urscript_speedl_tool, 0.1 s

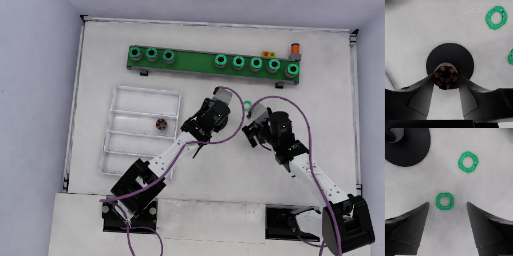R 234 1022 161, -40 75 53, 77 -4 63, 72. L 74 1020 204, 29 78 55, 89 0 -46, 43. Camera 1064, 0 99 15, 100 0 0

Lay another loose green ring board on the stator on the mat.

speedl(in_tool([-0.015, 0.000, 0.023, 0.00, 0.00, 0.00]), a=5) # right
rq_move(58) # right
speedl(in_tool([-0.015, -0.002, 0.015, 0.02, -0.06, 0.01]), a=5) # left
rq_move(255) # left
